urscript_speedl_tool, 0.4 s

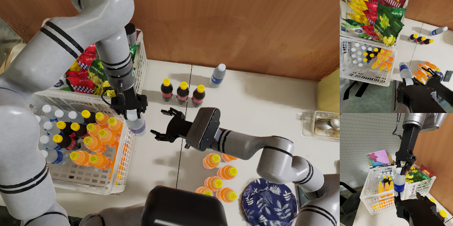R -25 650 175, -77 53 37, 44 1 90, 63. L -100 582 182, 1 97 -24, 100 1 8, 29. Camera 1008, 0 95 30, 100 0 0

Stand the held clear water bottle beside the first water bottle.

speedl(in_tool([0.013, -0.024, 0.002, 0.00, 0.00, 0.00]), a=5) # right
rq_move(0) # right
speedl(in_tool([0.002, 0.010, 0.001, 0.00, 0.00, 0.00]), a=5) # left
rq_move(255) # left
